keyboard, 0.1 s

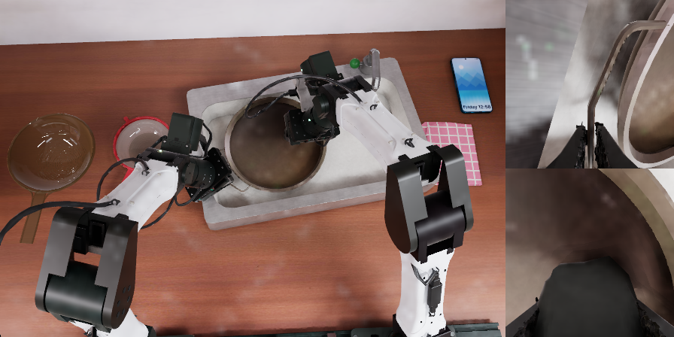R 98 848 427, -26 95 17, 94 21 25, 47. L -60 858 325, 49 85 21, 72 -53 44, 4. Camera 909, -1 93 38, 100 1 0

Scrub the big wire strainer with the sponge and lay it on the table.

R> a11 f5 s7 x42 L> x4
